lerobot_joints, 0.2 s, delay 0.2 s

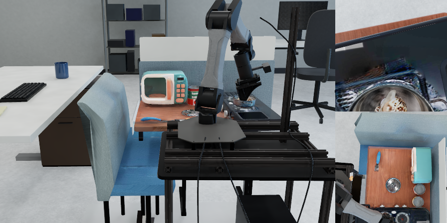R joints -30 107 73 -50 17 70, 294 -182 70, -5 -30 -95, -98 19 0, 56. Camera -1112 144 446, 96 -1 -29, -1 -100 0
{"j1.pos": -30.3, "j2.pos": 106.8, "j3.pos": 73.1, "j4.pos": -49.9, "j5.pos": 16.6, "j6.pos": 69.6, "grip.pos": 76}

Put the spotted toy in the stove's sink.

{"j1.pos": -30.2, "j2.pos": 106.9, "j3.pos": 73.2, "j4.pos": -50.0, "j5.pos": 16.6, "j6.pos": 69.6, "grip.pos": 30}
